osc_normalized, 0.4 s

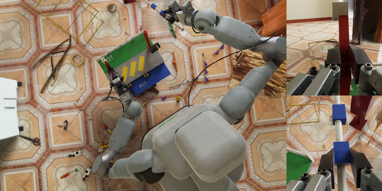R 594 -289 490, 70 23 -68, 31 -95 -1, 20. L 529 132 440, 100 -6 2, -6 -100 -1, 12. Camera 223 91 1533, 4 -3 -100, -56 -83 0

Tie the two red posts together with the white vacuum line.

[-0.018, 0.256, 0.136, 0.009, 0.008, 0.151, 1.00, 0.000, 0.000, 0.000, 0.000, 0.000, 0.000, 0.80]
